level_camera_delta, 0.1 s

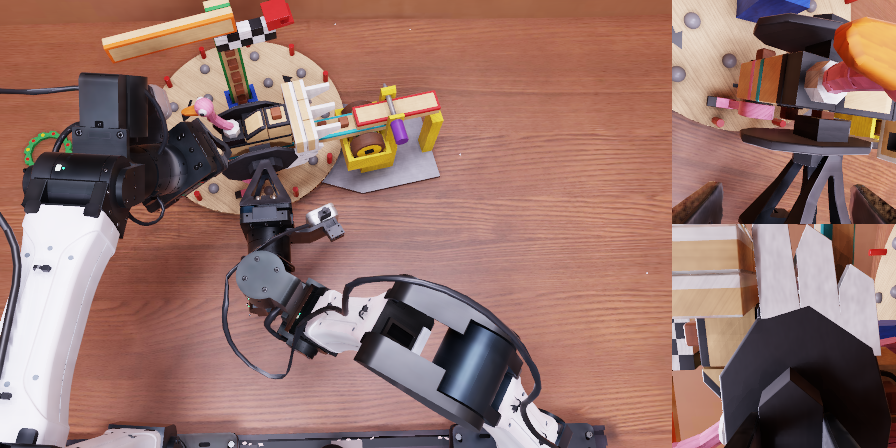R -87 734 325, -8 1 100, -1 100 -1, 23. L -155 665 311, 33 82 47, 79 -51 33, 53. Camera 895, 1 95 33, 100 -1 0

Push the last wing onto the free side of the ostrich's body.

R498495508502501503477 L500500500500500500501
